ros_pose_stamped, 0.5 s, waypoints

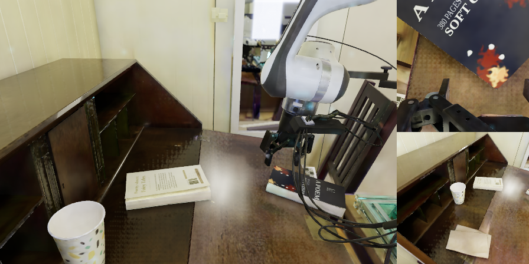R 260 -338 3, 15 1 -99, 93 32 15, 88. Camera 443 396 428, 7 -91 -41, -100 -8 0
pose: {position: {x: 0.2598, y: -0.3378, z: 0.0029}, orientation: {x: 0.580, y: 0.811, z: 0.050, w: 0.058}}
gripper: {position: 0.0878}

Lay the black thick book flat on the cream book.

pose: {position: {x: 0.1689, y: -0.3149, z: 0.0139}, orientation: {x: 0.322, y: 0.917, z: 0.212, w: 0.099}}
gripper: {position: 0.0704}
